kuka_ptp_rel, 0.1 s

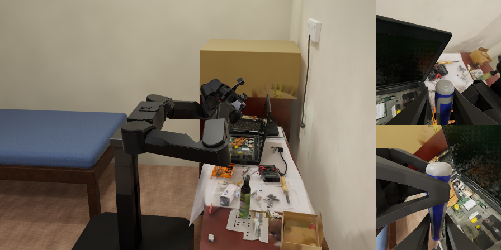R joints -94 24 75 -113 -128 -31 25, 503 108 224, 21 90 -39, 76 -40 -52, 20. L joints 76 -37 -39 132 80 74 -69, 536 121 261, 72 -55 -42, -35 -81 48, 32. Torso joints 200. Base. Camera 503 -1645 807, -12 93 -34, 99 12 0

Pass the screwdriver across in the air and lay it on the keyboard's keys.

R: GRIP(0.0)
L: PTP_REL {A1 -0.09, A2 0.11, A3 -0.04, A4 -0.15, A5 -0.04, A6 -0.09, A7 0.12}
L: GRIP(29.3)
